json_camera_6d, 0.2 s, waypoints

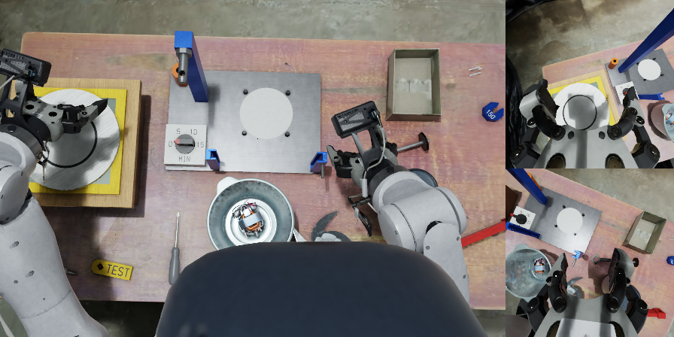R 177 -50 869, -25 -51 82, 93 -37 5, 78. L -319 -137 836, 22 -66 72, 96 28 -4, 121. Camera 1067, 0 -17 -98
{"right": {"position": [0.177, -0.050, 0.869], "rotation": [-0.276, -0.776, -0.567, 0.929, -0.368, 0.051], "gripper": 0.078}, "left": {"position": [-0.319, -0.137, 0.836], "rotation": [0.177, -0.696, -0.696, 0.958, 0.283, -0.039], "gripper": 0.121}}

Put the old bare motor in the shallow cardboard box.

{"right": {"position": [0.147, -0.029, 0.871], "rotation": [-0.352, -0.773, -0.527, 0.894, -0.445, 0.056], "gripper": 0.078}, "left": {"position": [-0.320, -0.137, 0.836], "rotation": [0.177, -0.696, -0.696, 0.958, 0.283, -0.039], "gripper": 0.121}}
